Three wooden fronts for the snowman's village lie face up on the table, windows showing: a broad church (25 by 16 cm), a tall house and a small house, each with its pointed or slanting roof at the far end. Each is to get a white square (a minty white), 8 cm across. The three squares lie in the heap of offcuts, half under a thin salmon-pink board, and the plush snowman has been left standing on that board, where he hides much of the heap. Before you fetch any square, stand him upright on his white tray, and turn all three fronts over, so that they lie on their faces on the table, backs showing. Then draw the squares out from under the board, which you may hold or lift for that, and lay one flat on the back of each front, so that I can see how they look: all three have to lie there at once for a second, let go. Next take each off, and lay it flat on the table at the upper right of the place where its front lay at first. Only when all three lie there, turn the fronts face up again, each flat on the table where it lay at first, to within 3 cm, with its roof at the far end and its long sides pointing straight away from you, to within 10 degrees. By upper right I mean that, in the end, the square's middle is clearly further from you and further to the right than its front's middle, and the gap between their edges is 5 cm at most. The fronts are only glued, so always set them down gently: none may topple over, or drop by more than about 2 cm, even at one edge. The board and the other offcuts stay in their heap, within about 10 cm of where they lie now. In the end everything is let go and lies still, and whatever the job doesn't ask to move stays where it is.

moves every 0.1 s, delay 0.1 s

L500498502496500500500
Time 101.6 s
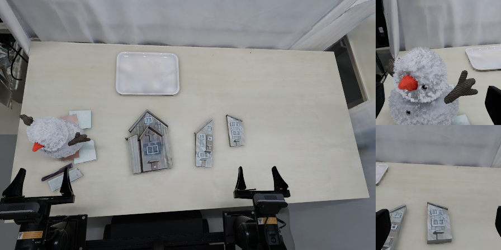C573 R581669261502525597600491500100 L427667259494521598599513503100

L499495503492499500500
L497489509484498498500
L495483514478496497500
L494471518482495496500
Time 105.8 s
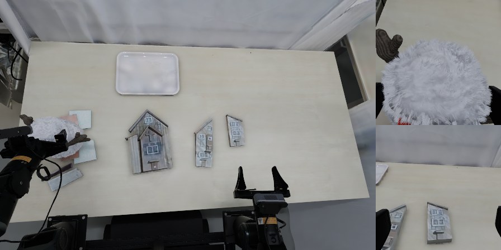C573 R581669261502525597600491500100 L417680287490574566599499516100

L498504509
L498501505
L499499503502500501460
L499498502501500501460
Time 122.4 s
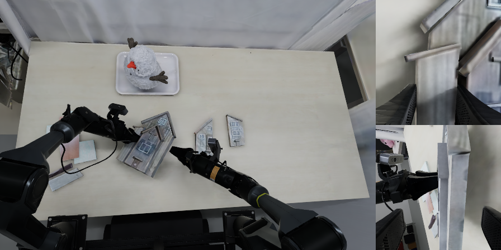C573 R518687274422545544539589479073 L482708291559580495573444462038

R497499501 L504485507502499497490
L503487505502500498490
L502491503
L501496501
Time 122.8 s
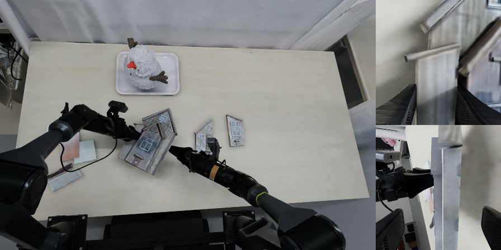C573 R517687275421544543539590479073 L483705293562579497572442461038

hold
hold
hold
R496504502
R491508503500499501500
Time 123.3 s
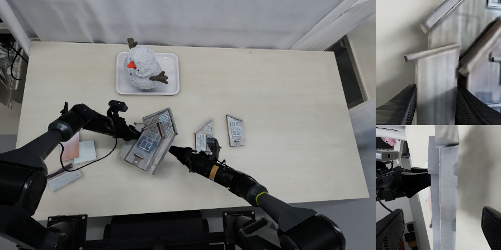C573 R517687275421544543539590479073 L483705293562578497571442461038

R484512507500498501500
R480514511
R480513512500500501500
R482510512
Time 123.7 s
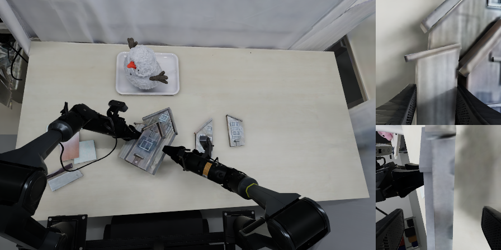C573 R511691276420544540539590479073 L483705293562578497571442461038

R487507510
R491504508
R496502505501501500466
R499500503501501500466
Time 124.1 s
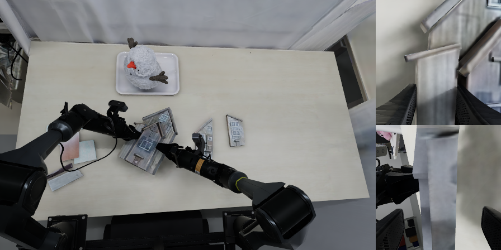C573 R506694278419544540539590479066 L483705293562578497571442461038

R501499502501501500481
R501499502
R501499502
R501499502
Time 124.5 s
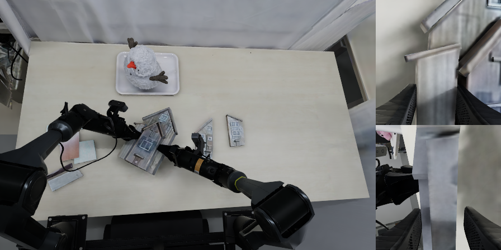C573 R506694278419544540538590479040 L483705293562578497571442461038

R501500502
R501500501501500500491
R501500501501500500491
hold
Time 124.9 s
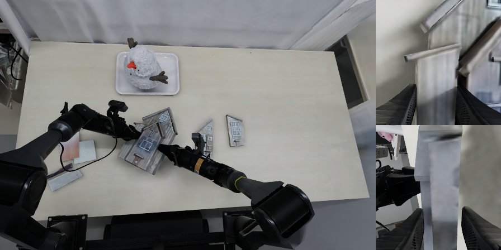C573 R506694279419543540538590480032 L483705293562578497571442461038

hold
hold
hold
R500500500500500500469
R500500499500500500469
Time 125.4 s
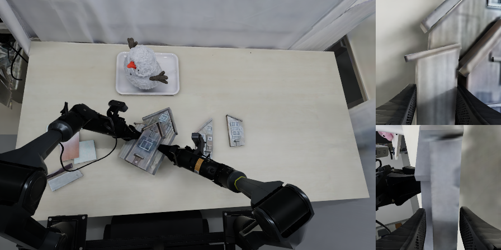C573 R506694279419543540538590480026 L483704293562578497571442461038

R500499500500500500481
R500499500500500500481
R500499500500500500481
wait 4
L499500500500500500514
L499500501500500500506
hold
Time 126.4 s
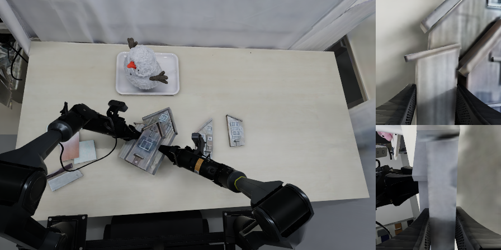C573 R506695279420544540539590480020 L482704294562578497572442461042

R499498500
R497495501 L500503498
R497494501501500503490 L500503498
R497494501501500503490 L500503498
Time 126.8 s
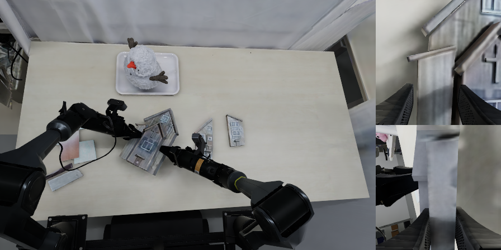C573 R507696279421546540541589478020 L482704294562578498571442461044

R498495501 L500503498
R499497501 L500503498
R499498501 L495497498
L490490499
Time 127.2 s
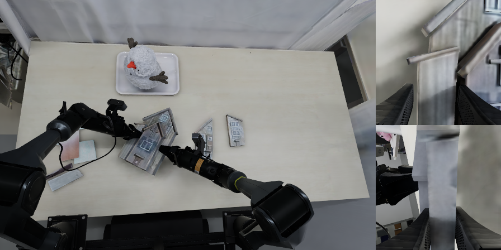C573 R506695279420544540539590479020 L482704294562578498571442461044

R500495501 L479477499
R500491501 L469465500500500501500
R500482500503498498490 L456461501505497505507
R499474500507496496490 L447462502510494508507
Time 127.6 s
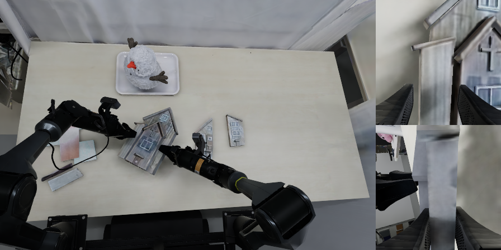C573 R506693279420544541538590478020 L476696294562578497572442461045

R496472499520490491490 L435469502516489514518
R494472499530485486490 L427475499519486518515
R491474498541480481490 L422479501522484521520
R490475498547477478490 L419479503524483522514
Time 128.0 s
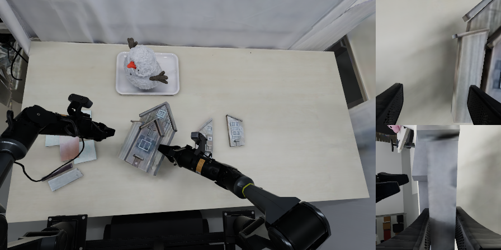C573 R505685278419542541547588502020 L457685293550585517583459461067

R489476498550475477490 L420479504524483522520
R489476498551476477490 L421478504524484522514
R489477498551476477490 L436481504520487518512
R489478498551476476490 L450485504516491515507
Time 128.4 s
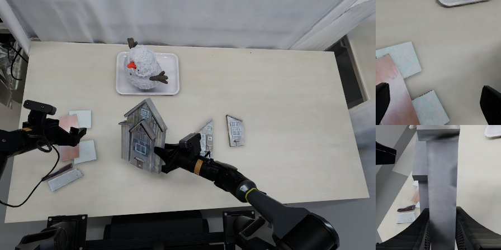C573 R502678277417540540556560557020 L432678293525585546595487472091

R489482499551476476490 L469491503509495510500
R489485499551476475490 L483495502505498506500
R489489499551477475490 L491498502503499504500
R490491499550477475490 L493499502502499503500
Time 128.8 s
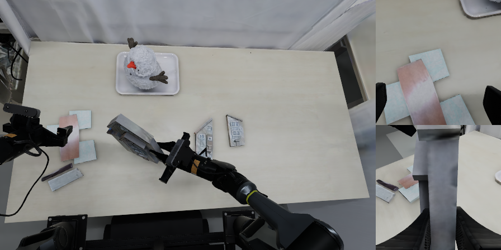C573 R498673276416540537539497592020 L424675293516582554597497476096

R490495499549476474490 L493499502502499503500
R490498500549475474490 L494498502502499503500
R489505500548474473490 L495498501
R489512500547474473490 L497499501
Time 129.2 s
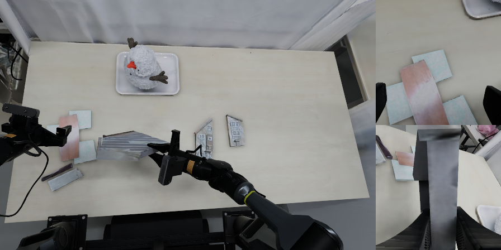C573 R495673275417543535509448585020 L423675294514582556597499477096

R489523500544473471490
R489532500543472470490
R491536501536474472490
R492537501531476475490
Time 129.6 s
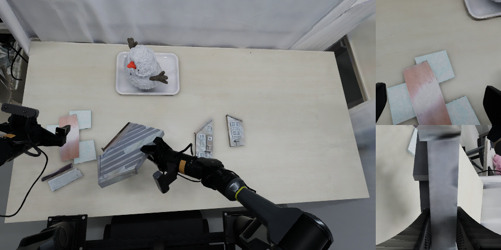C573 R491681274420551531466418547020 L423675294513582556597500477096

R495532503520485483490
R497527503512491490490
R499522504506497495490
R499518504503500498490
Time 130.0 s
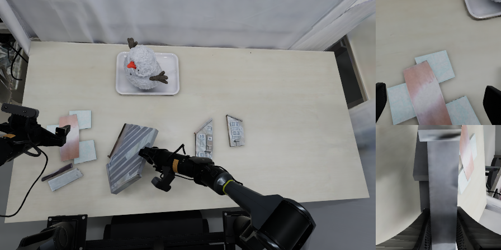C573 R490691274424559528445419520020 L423675294513582556597500477096

R499514502
R499511500
R500508500
R500506499
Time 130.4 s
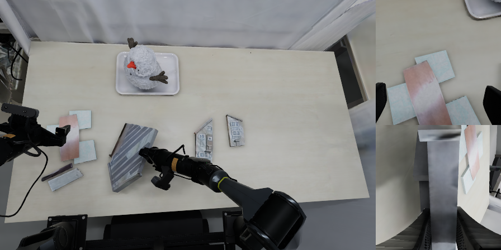C573 R490696275424559529444419519020 L423675294513582556597500477096

R502507499499500500516
R504508498499500500516
R505511498500500499526
R508519497499501497515
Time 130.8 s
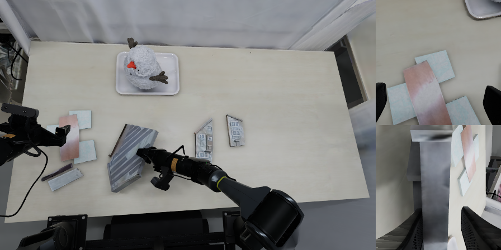C573 R489695274422556528447417518038 L423675294513582556597500477096

R510524498499501496520
R509525499498501496514
R508525500498501496521
R507525500498501496515
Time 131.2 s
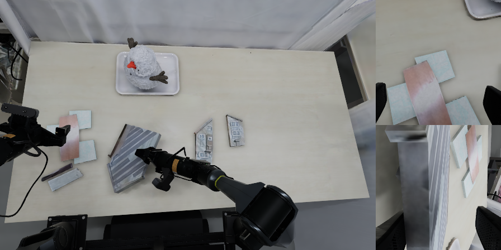C573 R489699273422556528447417517066 L423675294513582556597500477096

R506526500499501496515
R506527500499501496509
R506526499499501496500
R507525498499501496500
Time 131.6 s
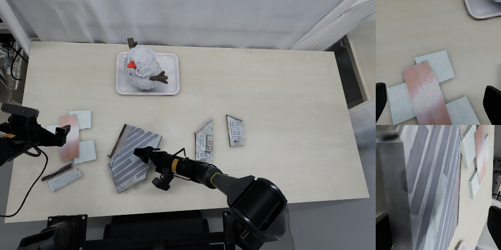C573 R489706274422556528447417518085 L423675294513582556597500477096

R507519498498501497500
R506514498498501497500
R506510498498500497500
R506510498499500496500
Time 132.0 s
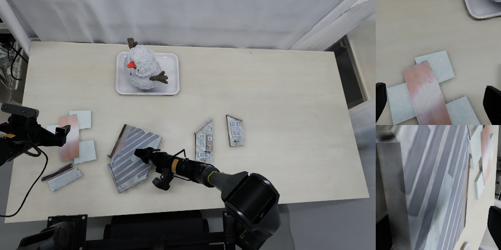C573 R489708274422556528447417518085 L423675294513582556597500477096

R506510498499500496500
R506510498499500496500
R506509498498501496500
R505508498498501497500
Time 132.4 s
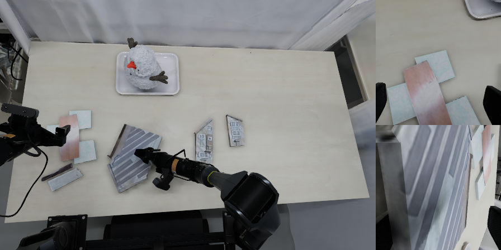C573 R490709274422556528447417518085 L423675294513582556597500477096

R504506499499501497500
R503504499
R502502500
hold
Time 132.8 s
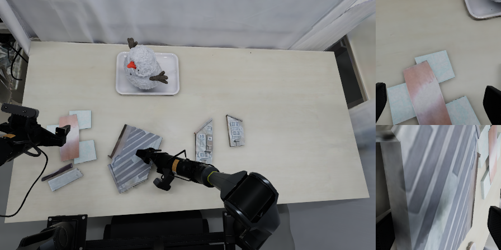C573 R491710274424558528445419519085 L423675294513582556597500477096

hold
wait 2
R502500499
R505499498
R510499496
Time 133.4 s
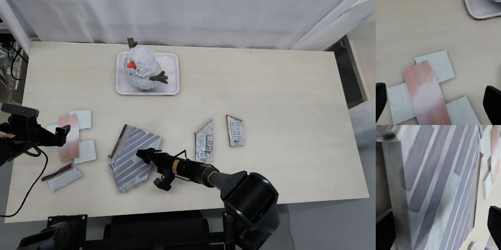C573 R492711273424559528444419519085 L423675294513582556597500477096

R514497495
R516495495
R517494494
R518486493
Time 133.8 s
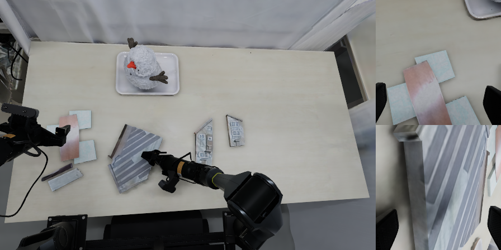C573 R497711272425560529444420521085 L423675294513582556597500477096

R518477492
R519468493499501503500
R521465494497505504500
R525473499491516510500
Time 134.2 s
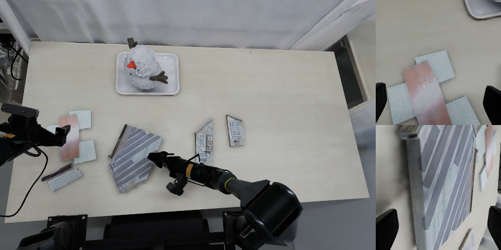C573 R503703270424558530446418520085 L423675294513582556597500477096

R527482503487525515500
R529490509483534520500
R529491514483540524500
R530492517482543526505
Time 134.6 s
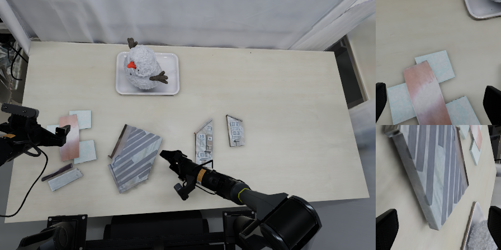C573 R513698271427551546473417549085 L423675294513582556597500477096

R530494517482543527505
R530497516481543526500
R530498515481543526500
R531500514481543526500
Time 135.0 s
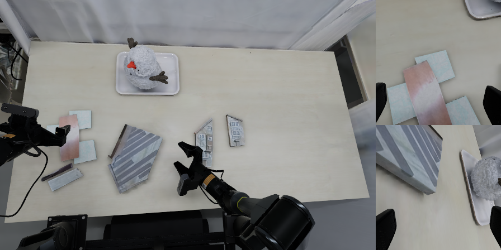C573 R521697276441545567517426565089 L423675294513582556597500477096

R532501513481543526500
R533501513481543526505
R532501512481543526505
R530500512481542527500
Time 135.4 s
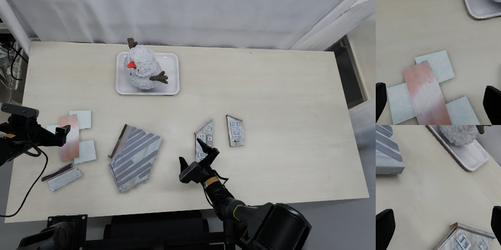C573 R532697280466548581565451557092 L423675294513582556597500477096

R528500511481542527500
R527501510481541526500
R526501510482540525500
R522501508486533520500
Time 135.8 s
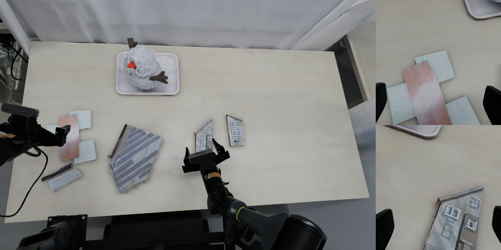C573 R542697284490559580596483524094 L423675294513582556597500477096

R516500506489524515500
R508499503494513509500
R502498502497505504500
R498498502
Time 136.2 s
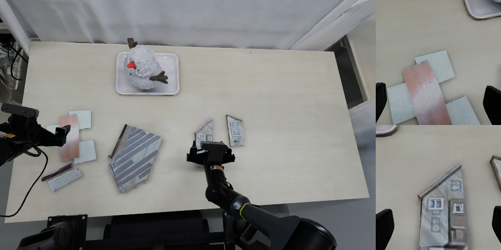C573 R548698285502568573600499498094 L422675294513582556597500477096

R497497503
R497497503
R497497503
R497497502
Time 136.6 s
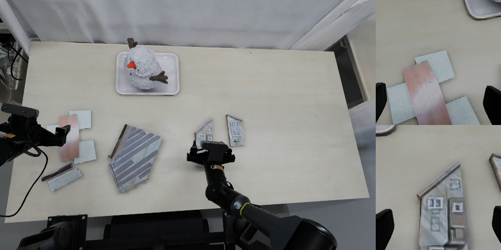C573 R548698285502568573600500497094 L422675294513582556597500477096

R498498502
R498499501
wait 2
R500506503
R501512507
